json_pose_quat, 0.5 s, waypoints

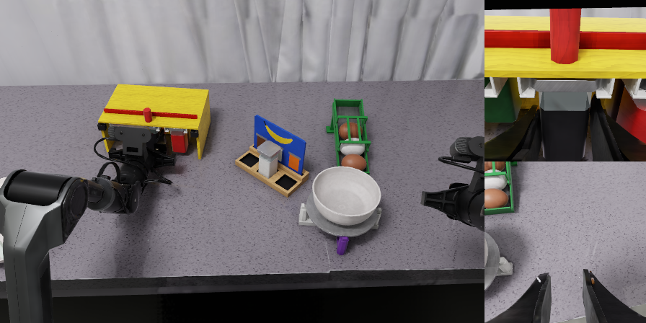R 232 -351 186, 73 -14 -66, -18 -98 0, 23. L 541 203 42, 98 -13 -15, -13 -99 -1, 42. Camera -251 0 726, 72 0 -69, 0 -100 0
{"right": {"position": [0.232, -0.351, 0.186], "rotation": [0.039, 0.909, -0.083, 0.408], "gripper": 0.023}, "left": {"position": [0.541, 0.203, 0.042], "rotation": [0.040, 0.757, -0.051, 0.650], "gripper": 0.042}}

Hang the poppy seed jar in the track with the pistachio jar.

{"right": {"position": [0.232, -0.350, 0.186], "rotation": [0.035, 0.909, -0.082, 0.406], "gripper": 0.024}, "left": {"position": [0.543, 0.203, 0.043], "rotation": [0.040, 0.760, -0.049, 0.647], "gripper": 0.041}}
